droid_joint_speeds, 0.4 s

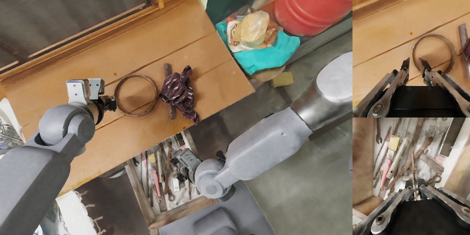R joints -160 -60 86 116 138 2 49, 300 9 -87, 15 25 -96, 27 -94 -20, 13. L joints -47 -63 100 -85 -126 28 -17, 629 91 69, 41 -23 -88, -48 -88 0, 24. Camera 358 -12 751, 15 -8 -99, -49 -87 0

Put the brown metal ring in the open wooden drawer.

[0.29, -0.04, -0.10, 0.13, 0.22, 0.06, -0.05, 0.81, 0.14, -0.18, 0.11, 0.23, 0.00, -0.12, 0.12, 0.72]
